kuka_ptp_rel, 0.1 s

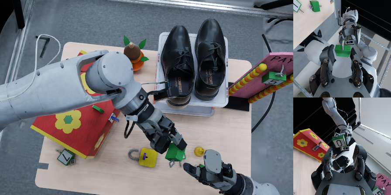R joints -119 -57 90 -113 -118 1 -68, 230 -124 314, 32 85 42, 35 -52 78, 68. L joints 8 -59 -4 -95 -61 28 -61, 267 -66 323, -53 -70 -48, 6 -59 81, 46. Camera 230 0 943, 24 3 -97, 12 -99 0

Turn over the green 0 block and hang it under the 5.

R: PTP_REL {A1 -0.14, A2 0.01, A3 0.00, A4 -0.12, A5 -0.01, A6 -0.02, A7 0.09}
R: GRIP(68.5)
L: PTP_REL {A1 1.29, A2 0.56, A3 -0.59, A4 -0.01, A5 -2.53, A6 0.85, A7 1.10}
L: GRIP(32.2)
